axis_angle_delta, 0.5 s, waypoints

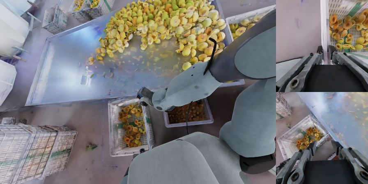R 395 87 516, 44 44 -79, 62 -78 -9, 51. L 72 335 237, 21 40 -89, 97 -21 13, 16. Camera 129 -65 1234, 41 21 -89, -34 -87 -36

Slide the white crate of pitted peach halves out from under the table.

right position: -0.5 8.9 -7.5; rotation: 0.23 -0.07 0.97 2.7; gripper: 5.0
left position: -4.4 3.2 -0.1; rotation: 0.06 0.03 -1.00 11.5; gripper: 0.0
